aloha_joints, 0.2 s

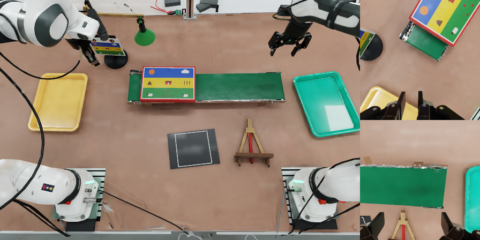R joints 10 7 2 -110 6 106 10, 513 -381 260, -22 8 -97, 0 -100 -8, 88. L joints -13 -14 -3 -127 -1 113 44, 458 385 330, 0 0 -100, -87 -50 0, 23. Camera -39 29 1042, 32 3 -95, -1 -100 -3
[-0.225, -0.244, -0.059, -2.212, -0.024, 1.966, 0.774, 0.26, 0.172, 0.126, 0.043, -1.923, 0.111, 1.848, 0.172, 1.00]

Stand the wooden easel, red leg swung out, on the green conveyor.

[-0.225, -0.247, -0.058, -2.215, -0.024, 1.969, 0.775, 0.25, 0.283, 0.094, 0.054, -2.175, 0.177, 2.001, 0.260, 0.99]
